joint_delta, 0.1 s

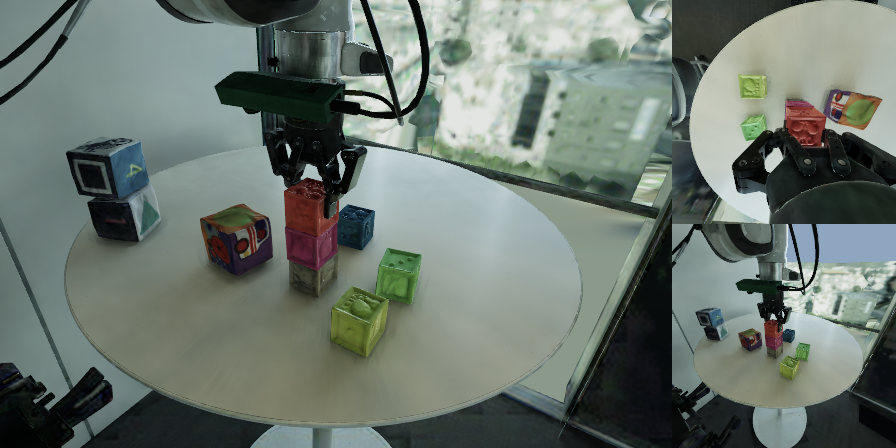R joints -1 9 -10 -125 2 134 -16, 541 -109 137, 0 0 -100, -7 100 0, 50. Camera 146 -404 386, 73 47 -49, 56 -83 4

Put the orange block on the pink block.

R500500500500501500500528
